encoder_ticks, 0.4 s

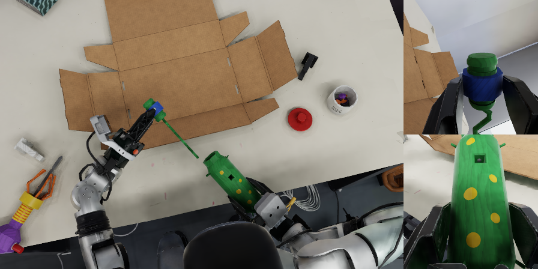R joints -21 -72 93 -44 24 -22 -54, 175 -71 81, 83 49 -27, 51 -86 0, 50. L joints -33 29 2 23 -92 51 -28, 366 74 140, 60 -78 20, -35 -3 94, 33. Camera 76 37 933, 27 -6 -96, -23 -97 0
1806,1223,3103,1544,2323,1798,1429,50,1667,2378,2074,2305,999,2629,1728,33

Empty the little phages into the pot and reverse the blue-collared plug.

1806,1223,3103,1544,2323,1798,1429,8,1711,2318,2077,2182,968,2600,1838,0
